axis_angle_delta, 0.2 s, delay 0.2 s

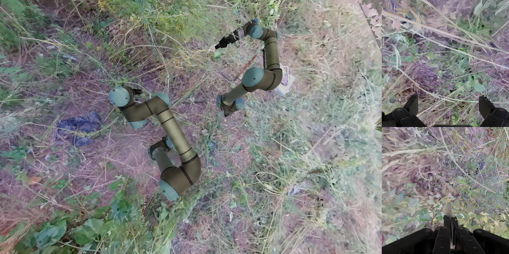R 506 -325 335, 11 81 -58, 8 57 82, 5. L 419 449 396, 40 -15 -91, 34 94 0, 87. Camera 64 443 1243, -3 -26 -97, -48 -84 24

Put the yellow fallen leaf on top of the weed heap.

right position: -3.8 -16.0 3.2; rotation: -0.04 0.00 -1.00 21.8; gripper: 0.0
left position: 0.0 0.0 0.0; gripper: 8.8
